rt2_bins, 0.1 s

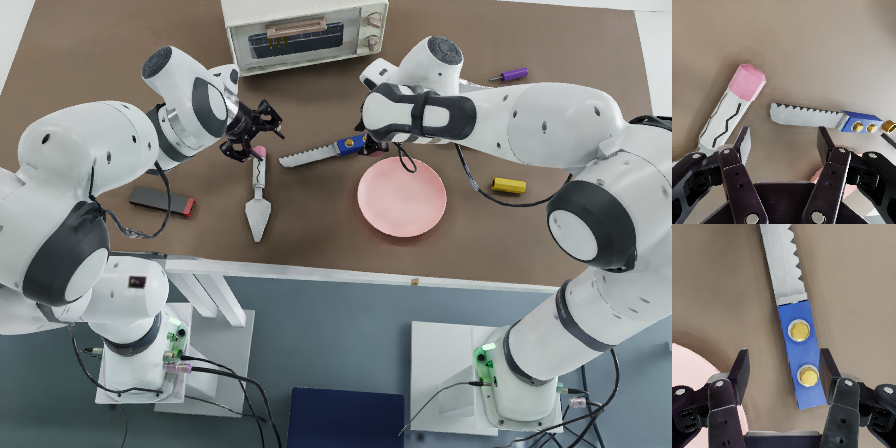R 425 -35 52, 1 36 -93, 99 16 7, 56. L 386 166 67, 8 -47 -88, 63 -65 41, 64. Camera -223 -1 1111, 38 1 -92, 7 -100 2

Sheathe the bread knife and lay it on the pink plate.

0 129 128 128 122 130 134 91 123 138 128 126 134 134 67
